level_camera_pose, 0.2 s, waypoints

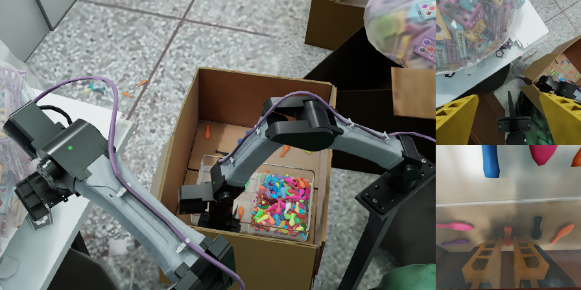R 0 1251 616, -5 97 -24, 98 0 -22, 14. L -261 792 504, -28 89 37, 78 -2 63, 93. Camera 1094, 0 80 60, 100 0 0
R500813404495597476598500478014 L435698376472589537578498563093

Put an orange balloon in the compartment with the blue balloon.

R502799408492597478597503476000
